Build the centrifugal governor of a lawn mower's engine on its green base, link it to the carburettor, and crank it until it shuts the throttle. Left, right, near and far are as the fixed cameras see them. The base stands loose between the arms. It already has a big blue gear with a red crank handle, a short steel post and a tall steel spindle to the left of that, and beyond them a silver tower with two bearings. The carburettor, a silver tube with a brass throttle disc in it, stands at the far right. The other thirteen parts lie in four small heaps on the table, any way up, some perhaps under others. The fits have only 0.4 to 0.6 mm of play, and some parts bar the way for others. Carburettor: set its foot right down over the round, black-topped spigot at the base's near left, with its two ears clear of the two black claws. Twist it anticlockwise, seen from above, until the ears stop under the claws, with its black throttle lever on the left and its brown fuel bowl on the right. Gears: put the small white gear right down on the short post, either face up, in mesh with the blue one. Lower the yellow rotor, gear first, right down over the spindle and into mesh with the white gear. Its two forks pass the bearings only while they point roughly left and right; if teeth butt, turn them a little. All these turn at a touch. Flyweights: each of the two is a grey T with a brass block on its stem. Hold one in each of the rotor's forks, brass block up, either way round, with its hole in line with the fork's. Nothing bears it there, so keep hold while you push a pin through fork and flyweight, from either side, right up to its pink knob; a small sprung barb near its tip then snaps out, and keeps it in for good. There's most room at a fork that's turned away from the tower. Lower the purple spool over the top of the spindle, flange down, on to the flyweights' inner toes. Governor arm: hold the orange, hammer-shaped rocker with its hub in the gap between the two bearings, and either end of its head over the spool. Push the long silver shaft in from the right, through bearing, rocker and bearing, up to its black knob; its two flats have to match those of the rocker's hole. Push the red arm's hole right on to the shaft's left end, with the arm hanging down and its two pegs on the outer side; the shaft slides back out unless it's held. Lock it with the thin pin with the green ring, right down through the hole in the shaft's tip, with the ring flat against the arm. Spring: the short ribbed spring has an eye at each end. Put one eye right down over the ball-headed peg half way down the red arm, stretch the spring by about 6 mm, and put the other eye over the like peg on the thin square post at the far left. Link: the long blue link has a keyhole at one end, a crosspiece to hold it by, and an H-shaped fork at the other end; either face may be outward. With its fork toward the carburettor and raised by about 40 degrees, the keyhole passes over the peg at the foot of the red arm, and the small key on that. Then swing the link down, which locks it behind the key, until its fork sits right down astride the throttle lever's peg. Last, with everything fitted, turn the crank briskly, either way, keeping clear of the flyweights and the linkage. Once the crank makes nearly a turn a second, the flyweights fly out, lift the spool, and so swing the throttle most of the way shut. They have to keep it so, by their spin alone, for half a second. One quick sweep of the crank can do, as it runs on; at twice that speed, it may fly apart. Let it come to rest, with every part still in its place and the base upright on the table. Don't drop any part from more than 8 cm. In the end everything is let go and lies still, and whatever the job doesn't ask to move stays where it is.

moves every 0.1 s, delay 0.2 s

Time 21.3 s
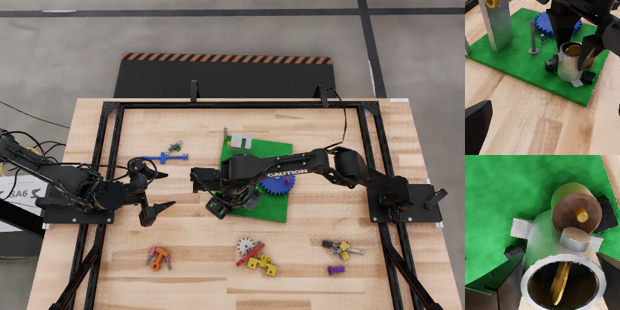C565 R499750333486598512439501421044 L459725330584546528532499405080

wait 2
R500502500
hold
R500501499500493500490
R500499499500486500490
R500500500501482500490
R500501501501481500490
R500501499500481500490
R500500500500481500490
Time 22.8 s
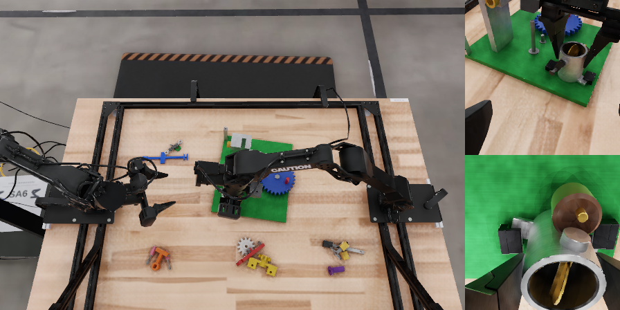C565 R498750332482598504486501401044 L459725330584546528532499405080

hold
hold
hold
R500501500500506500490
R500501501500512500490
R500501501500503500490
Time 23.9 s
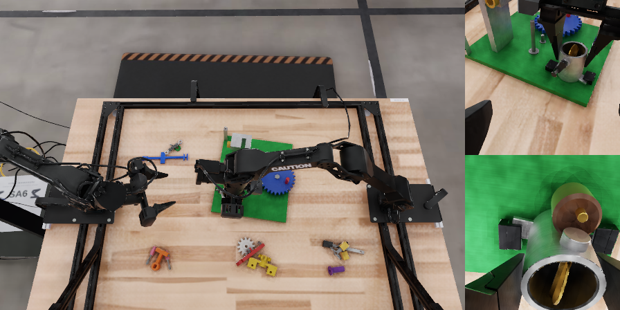C565 R498750332481598502495501400044 L459725330584546528532499405080

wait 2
R500501500500505500490
R500502500500511500490
R500502500500504500490
R501502500500494499490
R500501498501490499490
R500501498501495500490
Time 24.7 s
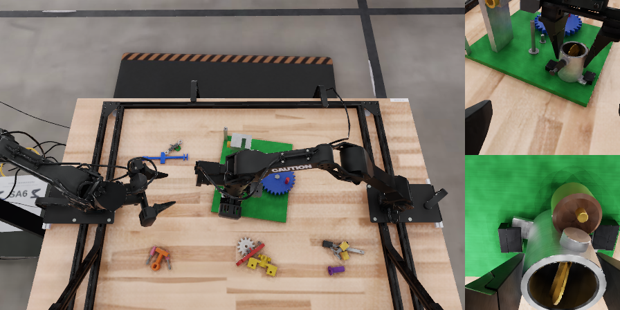C565 R498750332481598504488502401044 L459725330584546528532499405080

hold
hold
hold
hold
hold
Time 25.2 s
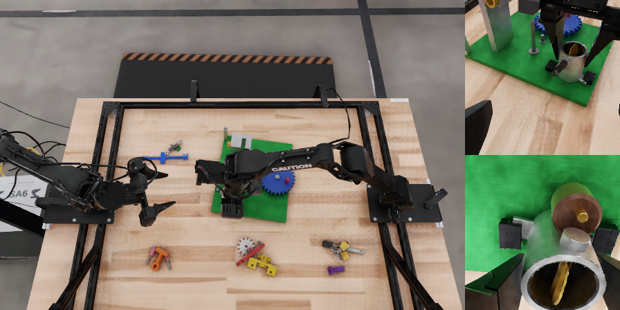C565 R498750332481598503495502400044 L459725330584546528532499405080

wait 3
R500502499500500500514
R500502499500500500508
R500502499500500499505
hold
R499498500
hold
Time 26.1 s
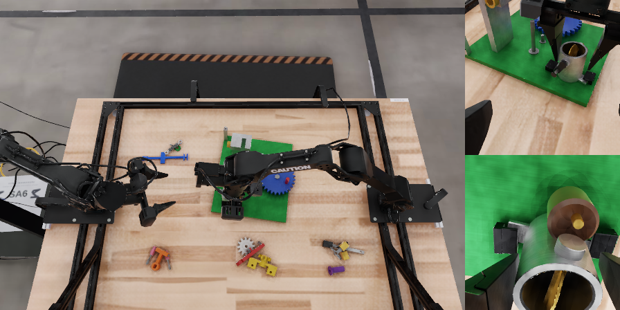C565 R498751331482598503495502400052 L459725330584546528532499405080

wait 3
R500499500500509500500
R500499501500518500500
R500500501499521500500
R501501501499518500500
R500501500500510500500
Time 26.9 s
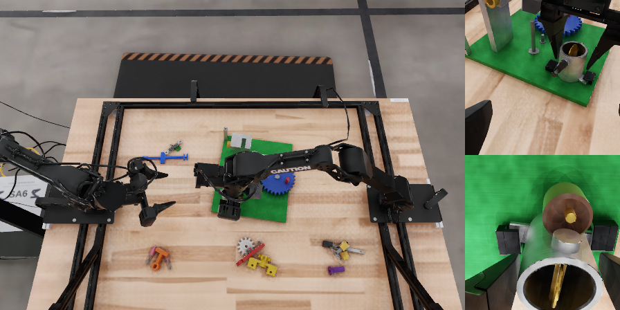C565 R498750332482598506480502402051 L459725330584546528532499405080

R500501500500503500500
R500501501500500500477
R500501501500500499477
R500500500500500500485
R500500499500500500485
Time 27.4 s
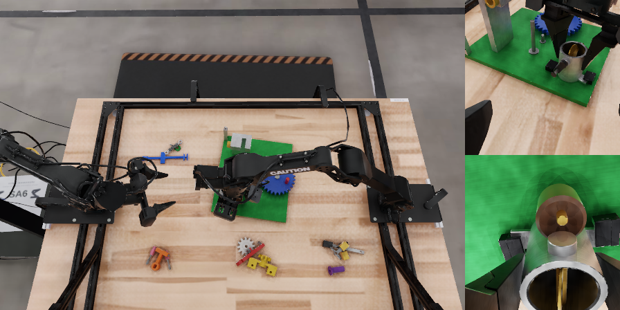C565 R499750332483598508468502405044 L459725330584546528532499405080

R500501500500500500485
hold
hold
hold
hold
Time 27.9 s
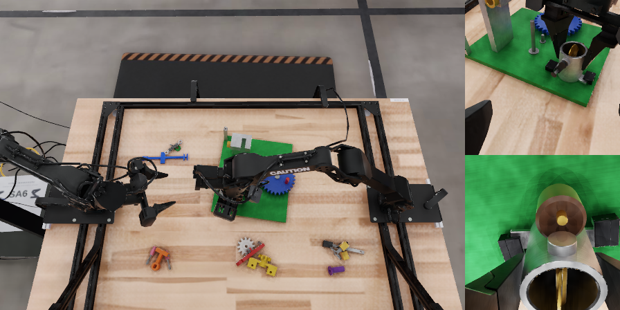C565 R498750332483598508468503405044 L459725330584546528532499405080

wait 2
R500500500500495500490
R500500499500489500490
R500500499500486500490
R500500499501486500490
R500501500500492500490
R500500500500500500490
R500500500500500500490
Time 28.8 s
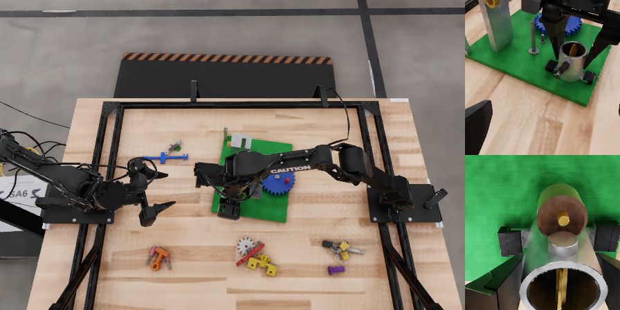C565 R498750332482598505484502401044 L459725330584546528532499405080

hold
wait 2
R500500500500500500514 L505495491499502502465
R500500500500500500509 L509490483498504504465
R500500500500500500506 L517480465496507507477
L522477452495509512495
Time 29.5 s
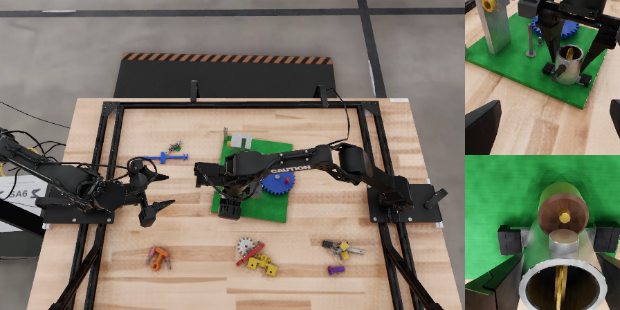C565 R498750332482598505485502401049 L460722328585547526530498405059

L526478443495509513500
L526483442496507514500
R501494501 L527492442497504515500
R502488499 L528497443497502515500
R504477499 L530506447497498516500
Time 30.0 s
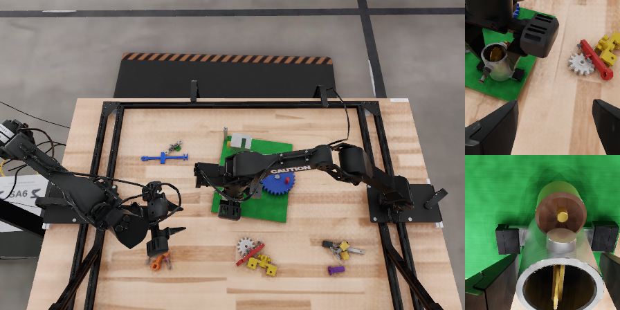C565 R498750332482598505486502401052 L472715303574566512518497402046

R505468498 L532512452497495516500
R503473499 L535523463499491516500
R502483500 L537529472499489516500
R501493500 L539539485499485516500
R501498500 L539544494499482515500
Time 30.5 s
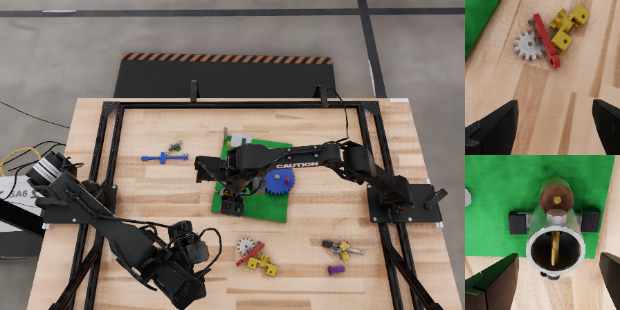C565 R500739331482598505486502401052 L488721280552584514527500404046

L535547505500481514500
L531547511500482513500
L520534511500487509500
L512522507500492505500
L505510503500497502500
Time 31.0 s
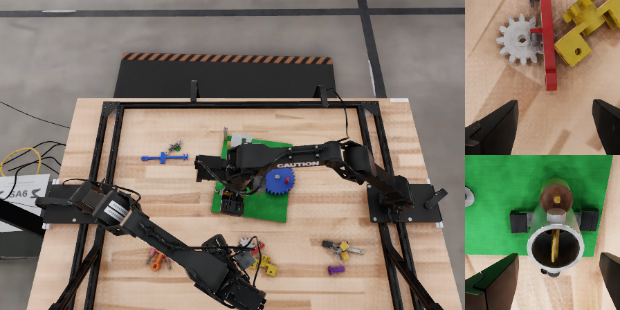C565 R500738331482598505486502401052 L505743280524594526553510416046

L502503501
hold
hold
hold
hold
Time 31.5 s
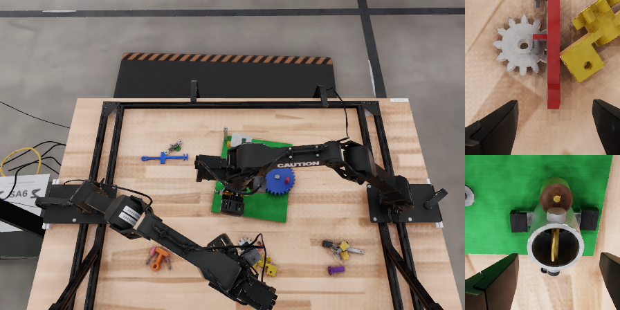C565 R500738331482598505486502401052 L507747282520594527557512419046

L500504501500500499468
L501508501500500498468
L501515502500500498480
L502518503500500498500
L502516503
L503513503
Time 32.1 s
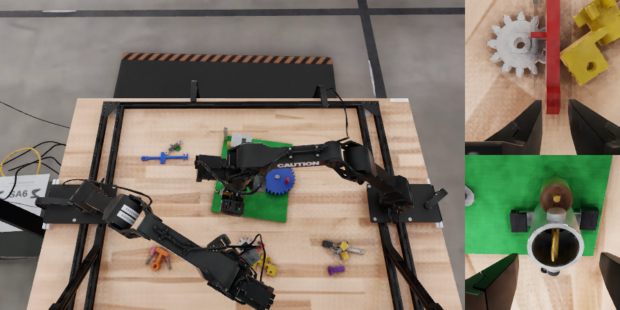C565 R500738331482598505486502401052 L507752282522594527557510419015

L503510504
L502510503
L501508503
L501505502
L500503501
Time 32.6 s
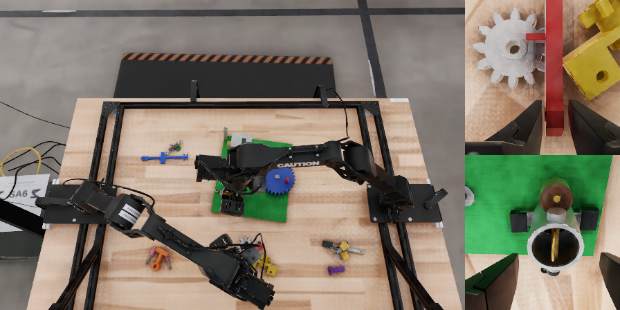C565 R500738331482598505486502401052 L508757284523594527557509419015

hold
L499501501500500499485
L499501499500501499485
L500500500500500500491
L500500500500500500491
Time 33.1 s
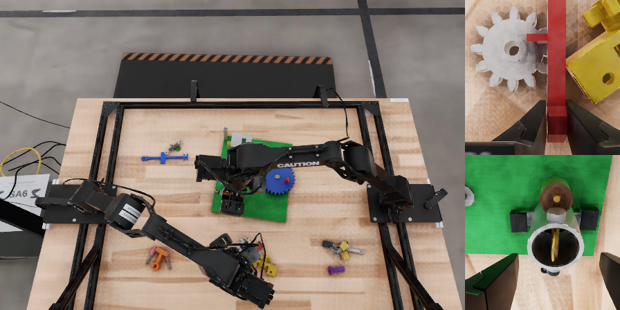C565 R500738331482598505486502401052 L508758284523594527557509419010

L500499500500500500491
hold
hold
hold
hold
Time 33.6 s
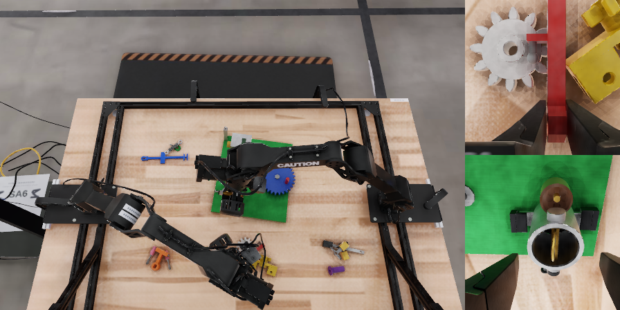C565 R500738331482598505486502401052 L508758284523594527557509418010

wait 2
L500495501
L500490500
L500480500
L500474500
L500478500
L500487500
